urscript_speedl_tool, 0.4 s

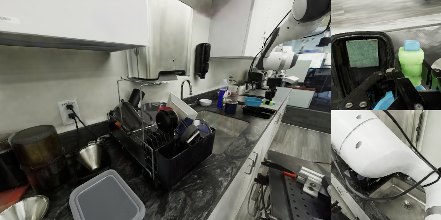R 717 257 847, 2 100 2, -81 3 -59, 33. Camera 402, 0 34 94, 100 1 0

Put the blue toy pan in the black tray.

speedl(in_tool([-0.005, -0.048, 0.011, -0.01, 0.00, -0.03]), a=5)
rq_move(255)
